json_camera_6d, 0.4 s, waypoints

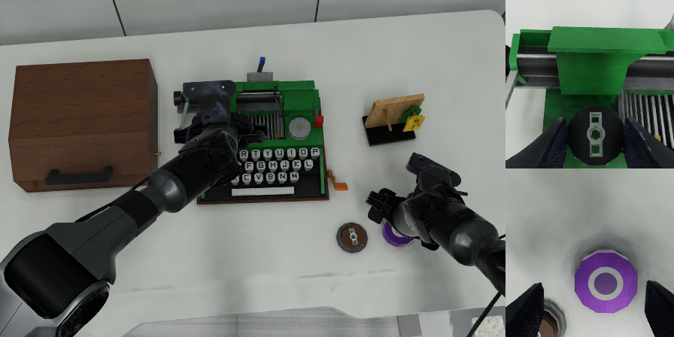R 249 87 920, 7 15 99, 88 47 -13, 69. L -51 -77 934, 1 -28 96, 100 -6 -3, 37. Camera 946, 0 -37 -93
{"right": {"position": [0.249, 0.087, 0.920], "rotation": [0.479, -0.872, 0.103, 0.875, 0.465, -0.131], "gripper": 0.069}, "left": {"position": [-0.051, -0.077, 0.934], "rotation": [-0.064, -0.957, -0.283, 0.998, -0.058, -0.028], "gripper": 0.037}}

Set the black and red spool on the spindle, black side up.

{"right": {"position": [0.256, 0.093, 0.925], "rotation": [0.494, -0.856, 0.154, 0.865, 0.466, -0.185], "gripper": 0.070}, "left": {"position": [-0.055, -0.077, 0.941], "rotation": [-0.031, -0.945, -0.325, 0.999, -0.038, 0.017], "gripper": 0.027}}
